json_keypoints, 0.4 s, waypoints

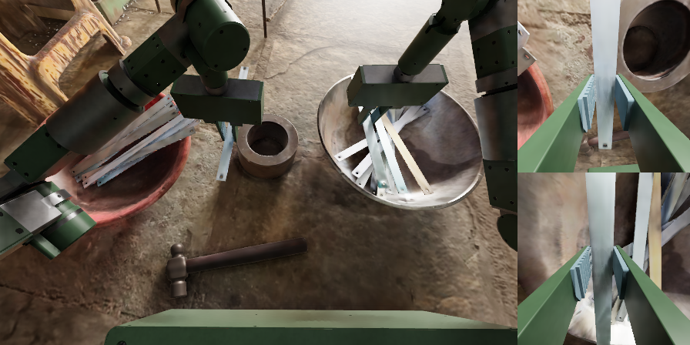R 586 -190 128, 12 -1 -99, 1 -100 1, 23. L 528 141 142, 5 -2 -100, -13 -99 1, 21. Camera 226 71 579, 43 1 -90, 1 -100 0
{"right": {"points": [571.4, -189.0, 247.4, 586.0, -168.5, 128.1, 586.5, -211.6, 128.5]}, "left": {"points": [521.8, 143.6, 261.8, 525.4, 121.0, 142.3, 530.7, 161.3, 141.7]}}

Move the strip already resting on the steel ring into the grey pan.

{"right": {"points": [573.7, -208.5, 230.8, 589.0, -198.9, 111.8, 589.3, -218.9, 111.9]}, "left": {"points": [527.7, 120.9, 254.0, 530.2, 110.1, 134.1, 531.2, 130.1, 134.0]}}
